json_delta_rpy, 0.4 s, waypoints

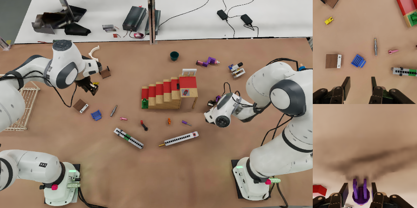R 430 -414 20, 66 -21 -72, 31 95 0, 45. L 381 334 287, 0 0 -100, -45 -89 0, 41. Camera -157 -10 1206, 44 0 -90, -2 -100 -1

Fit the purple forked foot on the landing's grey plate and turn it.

{"right": {"rotation": {"roll": 0.1, "pitch": 0.0, "yaw": -0.1}, "grip": 0.00}, "left": {"position": {"x": 0.1, "y": -0.1, "z": 0.0}, "rotation": {"roll": 0.0, "pitch": 0.1, "yaw": 0.0}}}
